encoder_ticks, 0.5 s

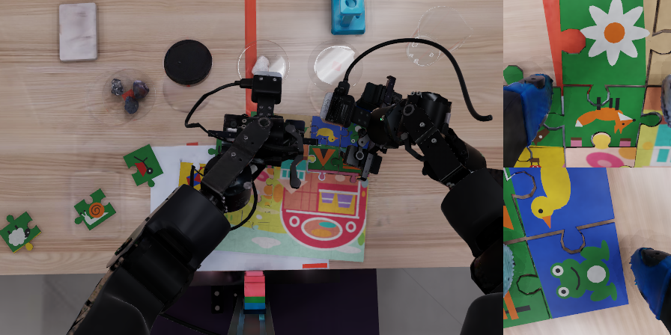R joints 40 31 -67 46 20 44 -20, 311 -164 17, 11 30 -95, 95 -32 0, 62. L joints -32 10 46 39 -30 31 54, 307 -18 17, 20 -3 -98, -11 -99 1, 56. Camera 160 3 848, 11 0 -99, -2 -100 0
2507,2403,1281,2567,2270,2548,1820,62,1685,2157,2576,2496,1706,2402,2662,56

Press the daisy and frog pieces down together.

2509,2411,1284,2581,2278,2553,1808,38,1668,2157,2598,2488,1677,2408,2654,35
